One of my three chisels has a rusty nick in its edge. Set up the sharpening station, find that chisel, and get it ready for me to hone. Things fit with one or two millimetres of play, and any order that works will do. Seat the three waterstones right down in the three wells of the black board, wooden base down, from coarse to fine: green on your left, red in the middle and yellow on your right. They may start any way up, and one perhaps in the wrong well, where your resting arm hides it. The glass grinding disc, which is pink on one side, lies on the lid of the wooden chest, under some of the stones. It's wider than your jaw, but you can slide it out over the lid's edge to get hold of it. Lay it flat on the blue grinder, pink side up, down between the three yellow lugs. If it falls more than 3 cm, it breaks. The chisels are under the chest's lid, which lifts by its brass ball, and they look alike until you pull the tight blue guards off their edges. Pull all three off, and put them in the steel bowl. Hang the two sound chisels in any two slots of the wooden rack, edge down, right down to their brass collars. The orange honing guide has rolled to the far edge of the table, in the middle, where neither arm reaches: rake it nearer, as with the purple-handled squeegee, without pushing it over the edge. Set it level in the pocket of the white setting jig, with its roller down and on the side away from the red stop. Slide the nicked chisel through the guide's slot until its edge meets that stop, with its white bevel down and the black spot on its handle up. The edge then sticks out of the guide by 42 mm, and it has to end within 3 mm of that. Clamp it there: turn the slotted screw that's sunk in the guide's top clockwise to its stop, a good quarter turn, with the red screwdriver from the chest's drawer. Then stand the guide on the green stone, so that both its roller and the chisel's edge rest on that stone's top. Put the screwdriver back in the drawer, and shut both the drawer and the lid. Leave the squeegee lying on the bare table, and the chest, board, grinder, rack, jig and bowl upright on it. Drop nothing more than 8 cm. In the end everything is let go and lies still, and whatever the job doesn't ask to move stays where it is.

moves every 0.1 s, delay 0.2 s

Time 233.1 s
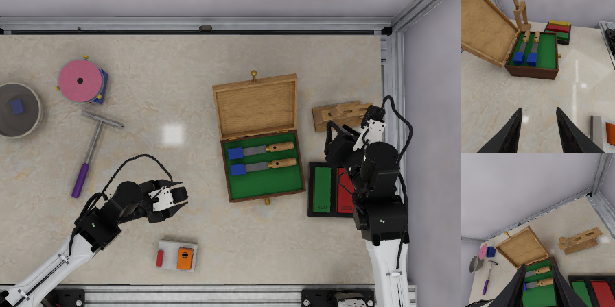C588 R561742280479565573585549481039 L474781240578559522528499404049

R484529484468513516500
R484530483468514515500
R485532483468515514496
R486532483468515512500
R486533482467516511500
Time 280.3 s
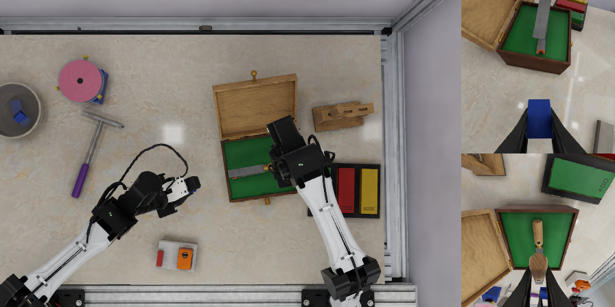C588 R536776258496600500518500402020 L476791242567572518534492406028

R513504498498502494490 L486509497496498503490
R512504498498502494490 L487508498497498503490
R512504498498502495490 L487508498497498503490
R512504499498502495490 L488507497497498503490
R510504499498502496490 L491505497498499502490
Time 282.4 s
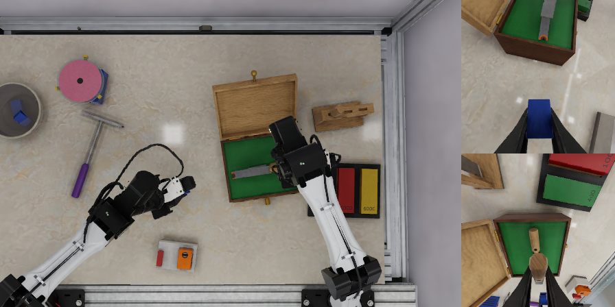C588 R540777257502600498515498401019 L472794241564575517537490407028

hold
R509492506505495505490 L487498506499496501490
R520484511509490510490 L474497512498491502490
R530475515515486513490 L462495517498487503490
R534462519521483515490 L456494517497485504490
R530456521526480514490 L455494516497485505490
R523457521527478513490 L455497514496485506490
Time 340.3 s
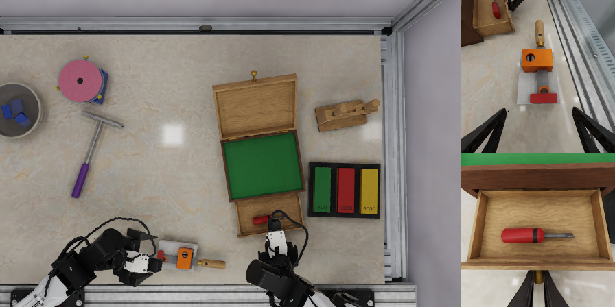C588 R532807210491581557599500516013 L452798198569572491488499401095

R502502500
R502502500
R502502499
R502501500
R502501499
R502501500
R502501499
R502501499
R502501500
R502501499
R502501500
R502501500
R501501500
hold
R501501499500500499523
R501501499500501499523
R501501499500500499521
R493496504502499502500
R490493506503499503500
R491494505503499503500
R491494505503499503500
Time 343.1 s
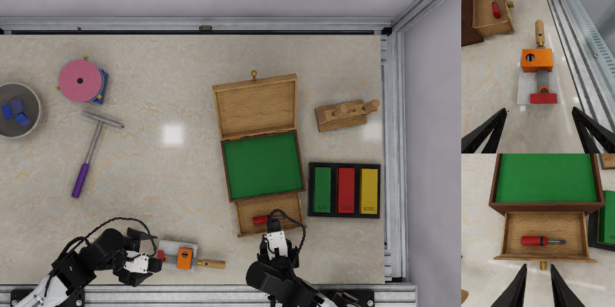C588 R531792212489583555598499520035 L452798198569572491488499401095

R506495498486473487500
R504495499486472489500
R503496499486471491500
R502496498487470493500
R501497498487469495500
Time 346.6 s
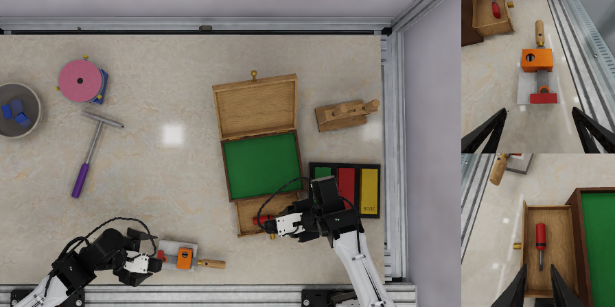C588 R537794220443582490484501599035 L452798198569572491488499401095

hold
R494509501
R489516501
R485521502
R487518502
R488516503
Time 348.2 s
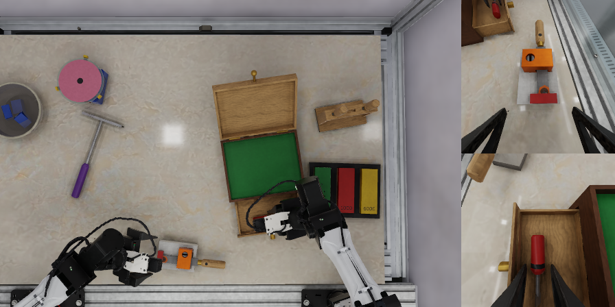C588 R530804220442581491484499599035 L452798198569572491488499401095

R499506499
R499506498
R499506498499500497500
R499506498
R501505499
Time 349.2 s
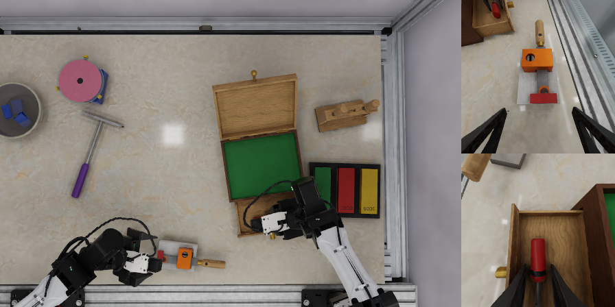C588 R529805220443581491484500599035 L452798198569572491488499401095

R502502500500500499480
R502502499499500499481
R502502499499500499481
R502502499499500499481
R501481498 L515482504500497498467
R500461497499499501490 L531465508500494495467
R495455497499499505490 L541455512501492493466
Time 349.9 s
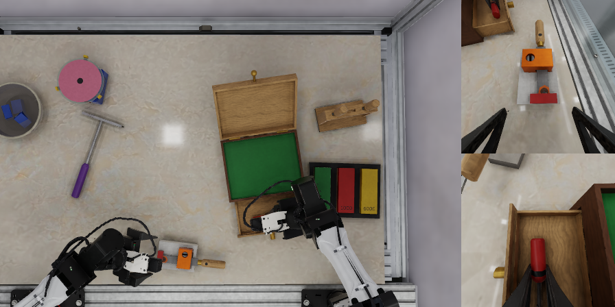C588 R529805220443581491484500599019 L452798198569572491489498401084

R490453496500498510490 L547452514502491491487
R487461491498497514490 L542460513501490493491
R488472489496497513490 L530473510500492495500
R486472491496497515490 L533472512501491494490
R483470494498497518490 L537469513502491492491
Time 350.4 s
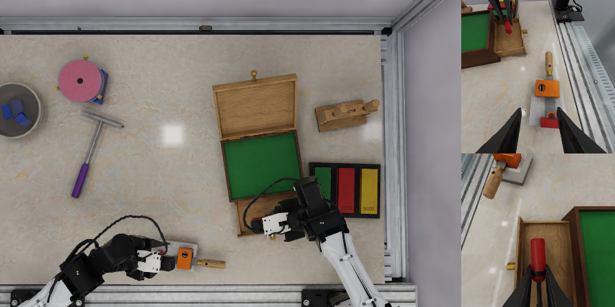C588 R527795219439579489484501599019 L465786201573568497497499400050

R481467494498496521490 L546465515503490491494
R483469496499497519490 L540467513503492490500
R483468496500497520490 L541466515503491490500
R482467495500497520490 L542466515503490489500
R482467494500496522490 L547463516504490489500
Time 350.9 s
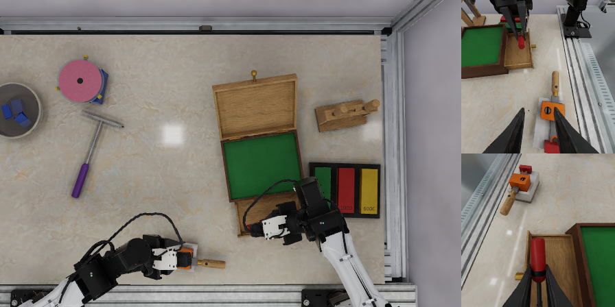C588 R523791216429569484482504598019 L475780204576565503506498400042

R484470495500497519490 L541465513504491489500
R486473495500497518490 L537470513504491489500
R487474496500498517490 L533474513504492490500
R488475496500498516490 L533477512504493490500
R489476496500498515490 L531476510504494490500
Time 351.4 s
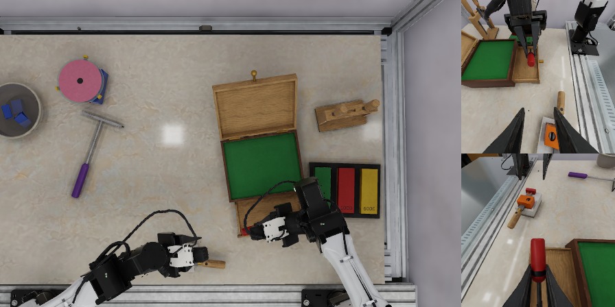C588 R519786215421558481479503598019 L487775208579561511515498401042

R490476497501498514490 L528475509504495490500
R491477496501498513490 L525475507504495490500
R491478496501498512490 L524475507504496491500
R492479496501498511490 L522476505504496491500
R492479496501498511490 L522476505504497491500
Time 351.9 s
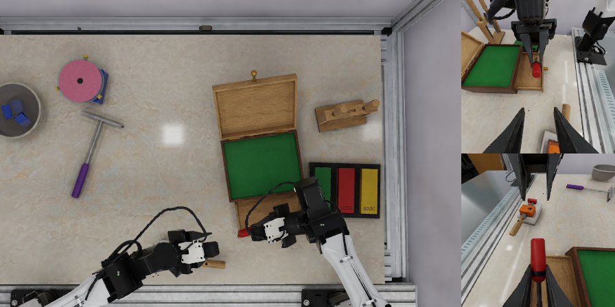C588 R517783214416551480479503598019 L493774210580558515521498402042

R492480496501498510490 L522476505504497491500
R493481496501498510490 L519477504504498492500
R494482497501498509490 L517477503504498492500
R495483497502498508490 L514478502504499492500
R496483497502498507490 L513478501504499493500
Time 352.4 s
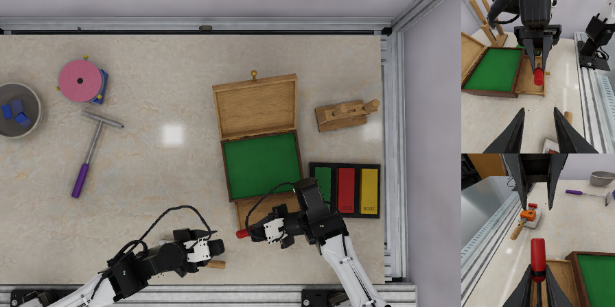C588 R516782214414547480478503598019 L496774211580557517523497403042

R496484497502498507490 L513479501504499493500
R497485497501498506490 L513479501504499493500
R498490498501499504490 L512481501504500494500
R499495499 L508487502503500495500
R499498500 L503494502
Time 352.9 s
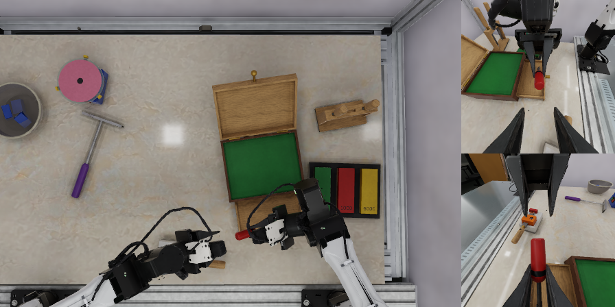C588 R515778213412543479477501597019 L498770211583553519523499403042

hold
L499503500
L498504499
L498504499
L498504499
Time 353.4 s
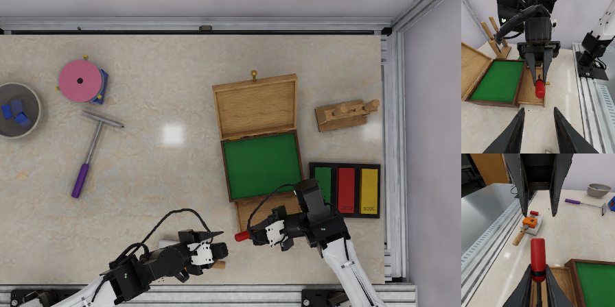C588 R515778213412542479477500597019 L500767212584550520523500403042

L498504499
L498504499
L498504499
L498504499
L498504499
L498504499
L498504500
L498503500
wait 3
L510507502500499500494
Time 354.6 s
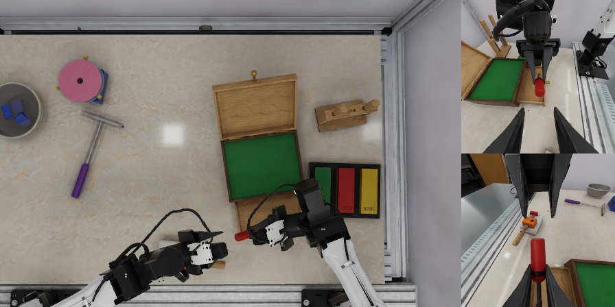C588 R515778213412542479477500597019 L499768212584550520523500403042

L518512504500499500494
L525515505
L523504504
L524490504502499494500
L523481505503499492500
L524482506502499492500
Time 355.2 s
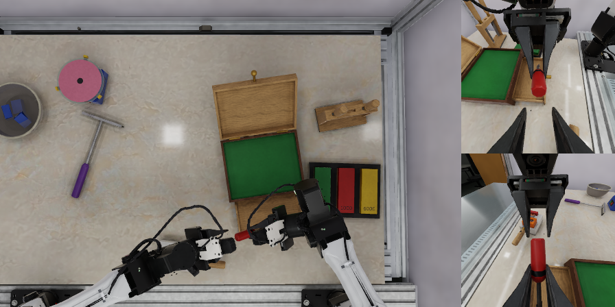C588 R515778213412542479477500597019 L503779212581556519523499403037

L522487505501499494500
L519489504501499495500
L516487503501500495500
L516486502501500494500
L517486503501500494500
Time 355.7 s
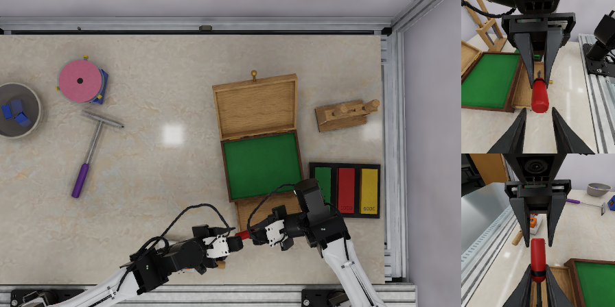C588 R515778213412542479477500597019 L507780213581554520524500403037

L518487503501500494500
L517486503501500495500
L514485502501500495500
L512483501501500495500
L510483501501500495500
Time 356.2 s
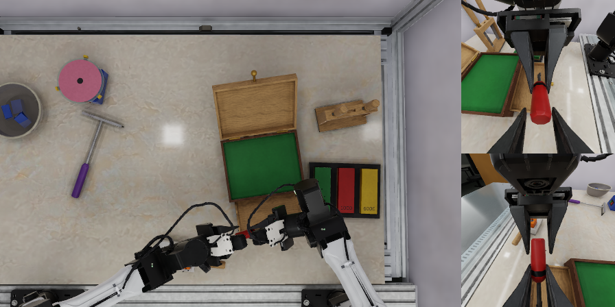C588 R515778213412542479477500597019 L510781214582554520524500403037

L510484500501500495500
L510484500501500495500
L509485500501500496500
L506490501500499497500
L502496501
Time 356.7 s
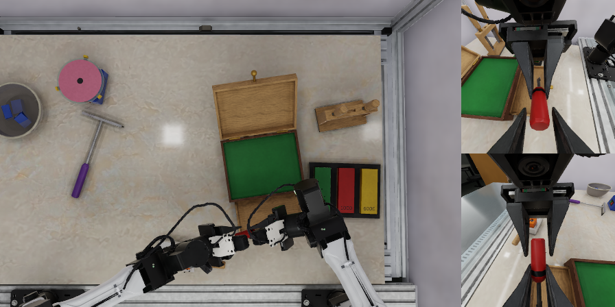C588 R515778213412542479477500597019 L512777214584551520523500403037

hold
L499503500
L499503500
L499503500
L499502500
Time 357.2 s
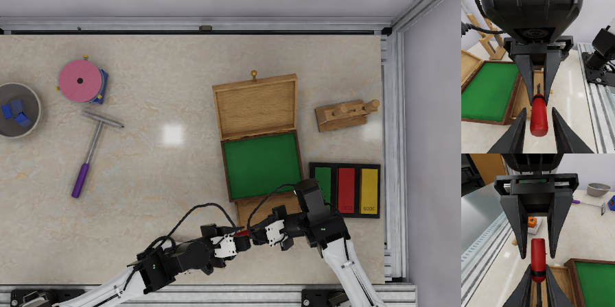C588 R515778213412542479477500597019 L512776214584550521525499403037

L499502500
L499502500
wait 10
L499501500500501500463
L499501500500501500463
L499501499500501500480
L499502500500500500481
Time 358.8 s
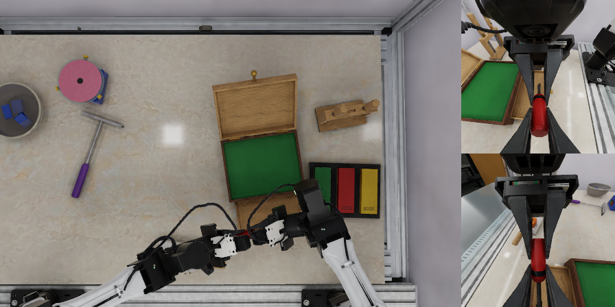C588 R515778213412542479477500597019 L512776214584550521525499403020

L499501500500500500481
hold
R500500500500500501521
R500499500500500501521
R500499500500500501519
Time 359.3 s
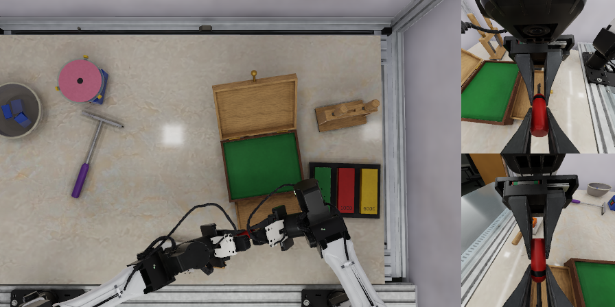C588 R515778213412543479477500597019 L512776214584550521525499403020

hold
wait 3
R512495502
R523489505
R530485506 L487492497500500501490
R532484506 L474485494499500502490
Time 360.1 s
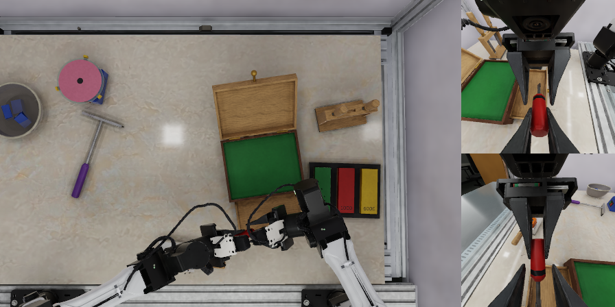C588 R516777214412542480477498597039 L512777214584550521525499403020

R527490499496498500500 L467481492
R517496493494497499500 L467474490496498506490
R509498491495497500500 L471472492492496509490
R504499491496497500500 L471483492488494515490
R503499494496499500500 L472490491486493519490
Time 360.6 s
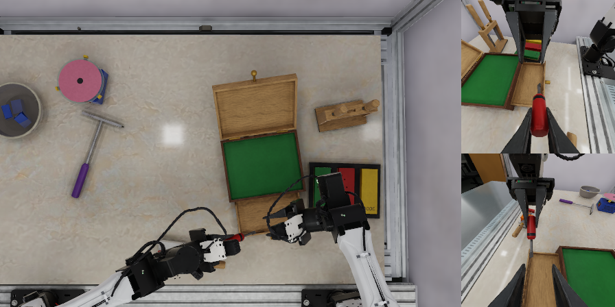C588 R525773217412543481478497597039 L503774211581556520525498403019

R502499497496499500500 L470490491485491521490
R502499498496500500500 L468490490486490523490
R501499499497500500500 L466491488486490524490
R501500500 L464495488486489525490
L463502486486489527490
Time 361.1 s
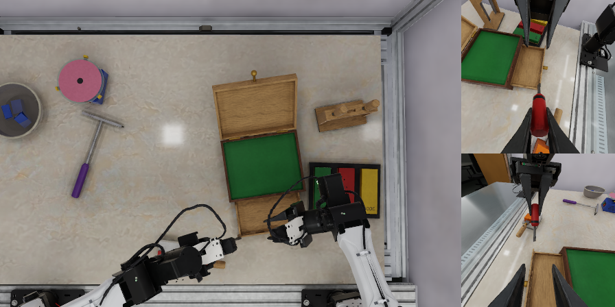C588 R525773216412542479476499597039 L496771208565574515533489406019

L462509484486489530490
L462512483487490531490
L460511482488490532490
L458508482489490532490
L457505482490489532490
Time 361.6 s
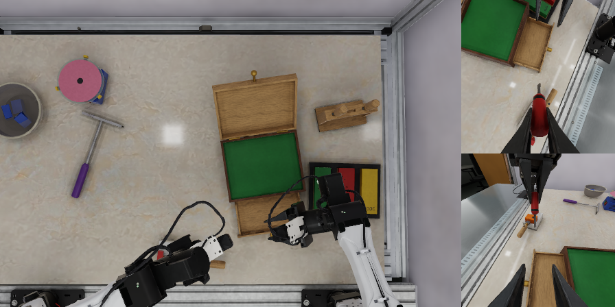C588 R526773216412542478476500597039 L488770205542590509546487412019

L457505482491490531490
L457504482492490531490
L463504485494492525490
L467506488495494521490
L471509490497495517490
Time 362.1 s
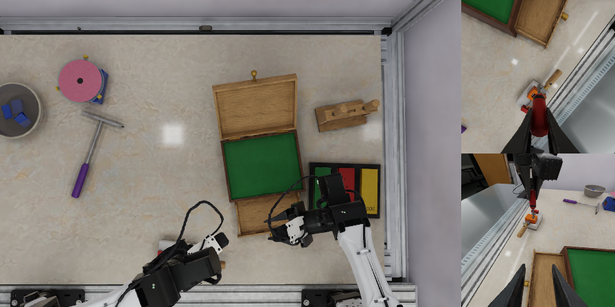C588 R526773216412542478476500597039 L480771201515599502558493419019

L477507492498497513490
L483507494499498510490
L486509495500499508490
L487512495500499508490
L487513496500499508490
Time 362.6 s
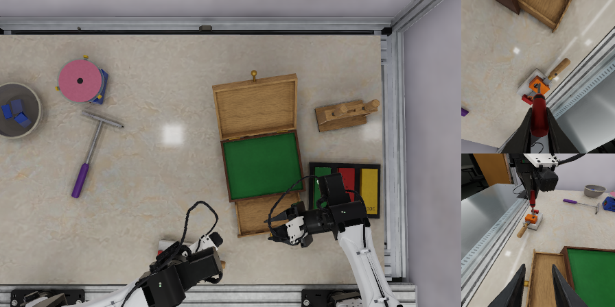C588 R526773216412542478476500597039 L476772199506600499561496421019

L491511497500499505490
L493507498501499504490
L493505498501499504490
L494500498501499503490
L493499498501499503490
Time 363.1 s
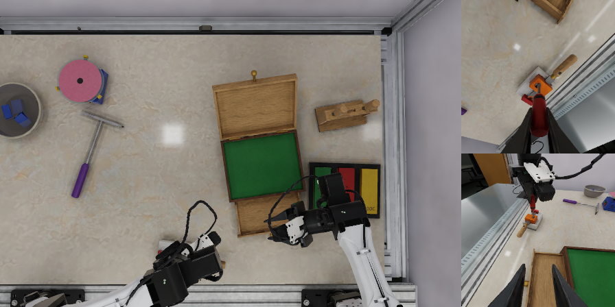C588 R526773216412542478476500597039 L474777199502600498562497421019

L493499498501500503490
L492499497501500504490
L492499497501500504490
L493499497501500503490
L493499498
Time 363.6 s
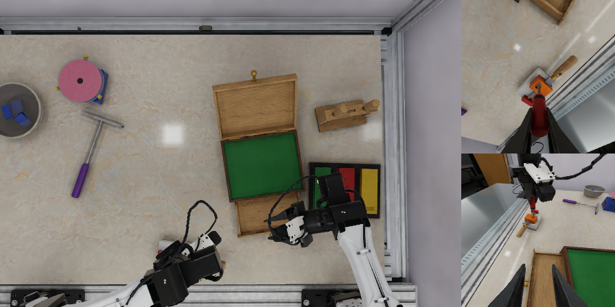C588 R526773216412542478476499597039 L474777199502600499562498421019

L494499499
L496497499
L498496500
L499496500
L500496500
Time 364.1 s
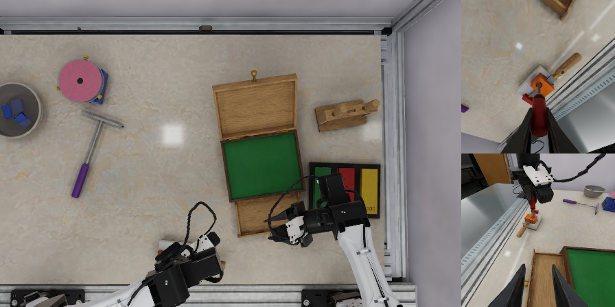C588 R526773216412542478476499597039 L473778198499600499562500421019

L500496500
L500496500
L500497500
hold
hold
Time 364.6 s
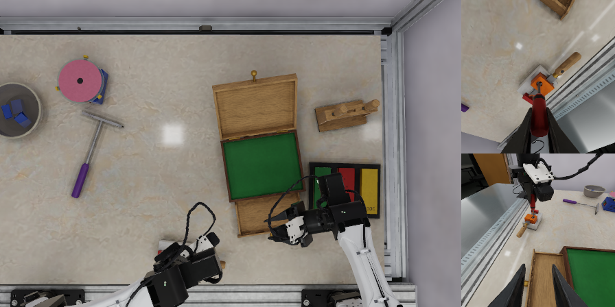C588 R526773216412542478476499597039 L473776198500600500562500421019

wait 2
L500503499499501500490
L499505497499503501490
L499507497
L500507498
L502507499
L504506499
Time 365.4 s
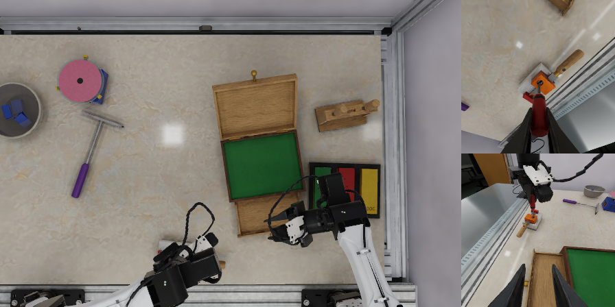C588 R526773216412542478476499597039 L471778198497600499562501421019

L503510498499502500490
L501514497497502503490
L500516496496502504490
L499516493495503504490
L499516491494503505490
